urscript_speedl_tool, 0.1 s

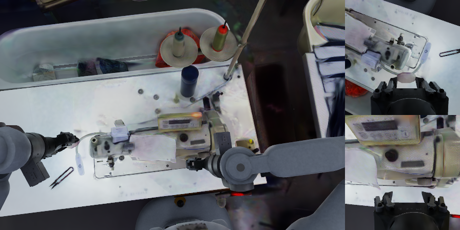R 83 977 103, -27 95 14, 96 25 13, 69. L -313 862 148, 15 96 22, -86 23 -45, 42. Camera 1170, 0 96 27, 100 0 0

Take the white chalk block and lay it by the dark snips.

speedl(in_tool([-0.015, 0.086, 0.083, -0.66, 0.17, -0.02]), a=5) # right
rq_move(81) # right
speedl(in_tool([-0.042, 0.099, 0.042, -0.24, -0.24, 0.25]), a=5) # left
rq_move(255) # left
